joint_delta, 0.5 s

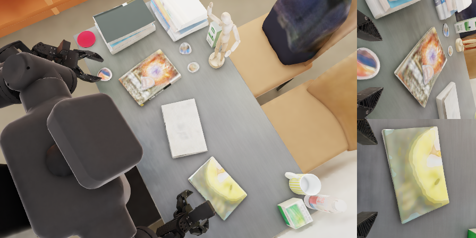R joints 53 -18 -15 -155 -45 68 -25, 200 -266 47, 47 1 -88, 2 -100 0, 108. L joints 66 19 38 -98 21 -22 -54, 103 429 51, 70 -42 -57, -51 -86 0, 82. Camera 175 -134 1057, 11 20 -97, 88 -48 0

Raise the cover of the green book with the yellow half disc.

R491478542559543443520477 L502498501499500501500501
